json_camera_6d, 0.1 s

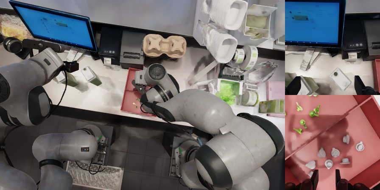R 40 -73 1049, -6 6 100, -68 -73 0, 32. L -322 -141 728, 5 -36 93, 99 16 1, 89. Camera 1104, 0 -11 -99
{"right": {"position": [0.040, -0.073, 1.049], "rotation": [-0.729, 0.679, -0.082, -0.682, -0.732, 0.004], "gripper": 0.032}, "left": {"position": [-0.322, -0.141, 0.728], "rotation": [0.155, -0.918, -0.365, 0.987, 0.162, 0.010], "gripper": 0.089}}

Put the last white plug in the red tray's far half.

{"right": {"position": [0.045, -0.067, 0.979], "rotation": [-0.723, 0.686, -0.074, -0.690, -0.723, 0.038], "gripper": 0.032}, "left": {"position": [-0.322, -0.141, 0.728], "rotation": [0.155, -0.918, -0.365, 0.987, 0.162, 0.010], "gripper": 0.089}}
